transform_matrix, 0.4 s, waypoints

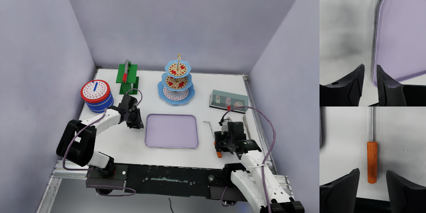R 162 -281 60, 50 8 -86, 15 -99 0, 46. L 254 165 58, 37 -34 -87, 9 -91 39, 21. Camera -194 35 921, 56 3 -83, 6 -100 1
right matrix: 0.850 0.154 0.505 0.162 0.134 -0.988 0.077 -0.281 0.510 0.002 -0.860 0.060; gripper: 0.046
left matrix: 0.925 0.089 0.371 0.254 0.223 -0.915 -0.337 0.165 0.309 0.394 -0.866 0.058; gripper: 0.021

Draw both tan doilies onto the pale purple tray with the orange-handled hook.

right matrix: 0.846 0.170 0.505 0.163 0.147 -0.985 0.084 -0.280 0.512 0.003 -0.859 0.059; gripper: 0.045
left matrix: 0.933 0.052 0.356 0.254 0.191 -0.910 -0.367 0.158 0.305 0.411 -0.859 0.053; gripper: 0.020
